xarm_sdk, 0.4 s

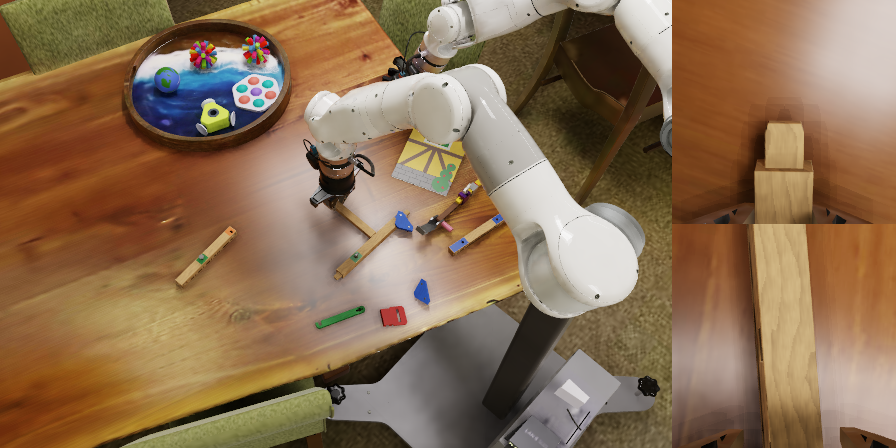R 595 -152 34, 28 20 -94, 95 -21 24, 33. L 498 154 21, 0 -1 -100, 0 -100 1, 18. Camera -33 693 1204, 36 -36 -86, -71 -70 0
right.set_servo_cartesian([594.9, -152.0, 34.0, 165.7, -14.6, 81.4])
right.set_gripper_position(347)
left.set_servo_cartesian([497.9, 154.0, 20.6, 179.6, -0.1, 0.3])
left.set_gripper_position(186)

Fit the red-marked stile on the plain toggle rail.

right.set_servo_cartesian([596.5, -148.1, 30.7, 165.7, -14.7, 81.7])
left.set_servo_cartesian([497.9, 154.0, 20.5, 179.6, -0.1, 0.3])
left.set_gripper_position(0)
